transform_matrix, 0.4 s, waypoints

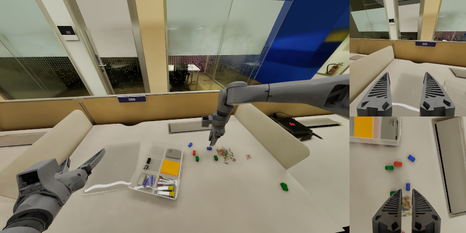R 465 -219 88, 0 1 -100, 99 -12 0, 35. L 285 411 234, 86 32 -39, 35 -94 0, 119. Base. Camera 56 27 631, 78 0 -62, 0 -100 0
right matrix: 0.119 0.993 0.002 0.465 0.993 -0.119 0.008 -0.219 0.008 0.001 -1.000 0.088; gripper: 0.035
left matrix: 0.369 0.352 0.860 0.285 0.136 -0.936 0.325 0.411 0.919 -0.003 -0.393 0.234; gripper: 0.119
base: 0.000 0.000 0.000

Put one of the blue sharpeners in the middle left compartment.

right matrix: 0.155 0.988 0.002 0.466 0.988 -0.155 -0.001 -0.223 -0.001 0.002 -1.000 0.079; gripper: 0.036
left matrix: 0.369 0.352 0.861 0.285 0.136 -0.936 0.324 0.411 0.919 -0.002 -0.393 0.234
base: 0.000 0.000 -0.001
